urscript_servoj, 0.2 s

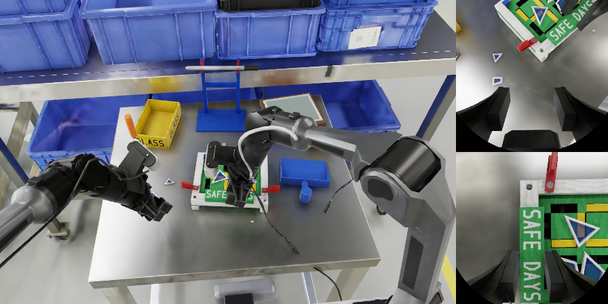R joints 38 106 -79 15 56 -51, 290 -13 49, 3 29 -96, 99 -14 -1, 28. L joints -20 70 -44 -22 41 43, 258 147 98, 36 -40 -84, -76 -65 -2, 55. Camera -196 19 736, 67 -4 -75, -7 -100 -2
servoj([0.6627, 1.8546, -1.3806, 0.2531, 0.9735, -0.8845]) # right
rq_move(173) # right
servoj([-0.3408, 1.2255, -0.7690, -0.3810, 0.7172, 0.7509]) # left
rq_move(90) # left

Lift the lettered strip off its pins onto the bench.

servoj([0.6546, 1.8543, -1.3831, 0.2508, 0.9644, -0.8956]) # right
rq_move(255) # right
rq_move(89) # left
